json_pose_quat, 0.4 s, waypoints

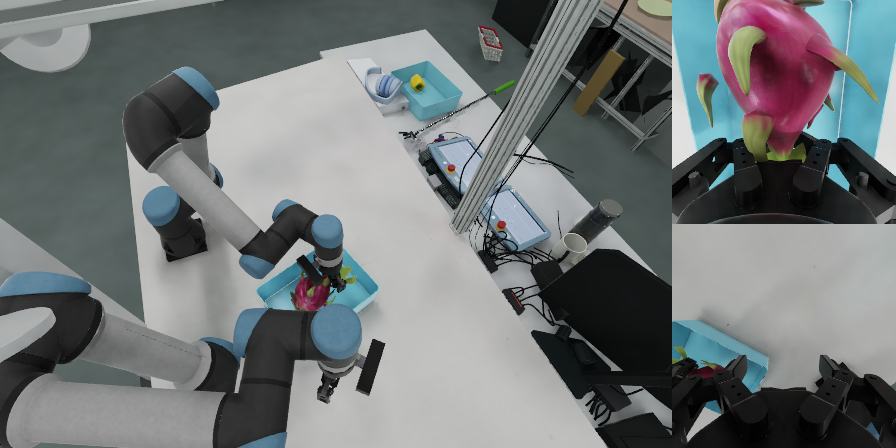R 334 -332 313, 0 1 -100, -67 -74 -1, 85. L 423 -43 110, 0 -1 -100, -29 96 -1, 28. Camera 272 -487 1132, 20 52 -83, 94 -35 0
{"right": {"position": [0.334, -0.332, 0.313], "rotation": [0.004, -0.933, 0.359, 0.001], "gripper": 0.085}, "left": {"position": [0.423, -0.043, 0.110], "rotation": [0.001, -0.147, 0.989, -0.005], "gripper": 0.028}}

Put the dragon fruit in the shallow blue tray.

{"left": {"position": [0.410, -0.040, 0.048], "rotation": [0.000, -0.134, 0.991, 0.000], "gripper": 0.000}}
